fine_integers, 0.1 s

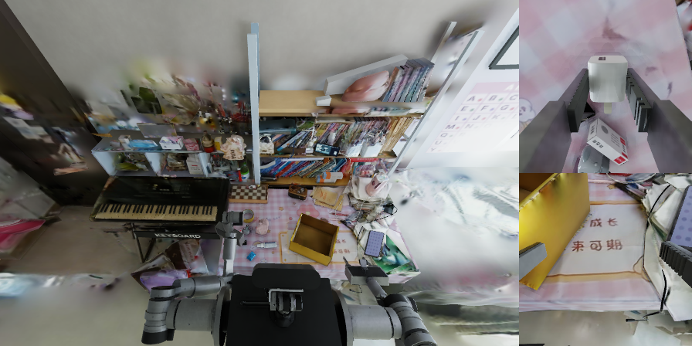R 314 -412 129, 78 -3 -62, -1 -100 3, 92. L 414 246 41, 0 -1 -100, 46 89 -1, 26. Camera -112 44 1203, 70 4 -72, 4 -100 -2
31448,-41247,12921,27996,116,13486,9200,41428,24554,4138,7351,30540,-83,2573

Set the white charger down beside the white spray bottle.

31456,-41246,12931,28000,112,13494,9200,41540,24468,6310,5937,30824,-91,846
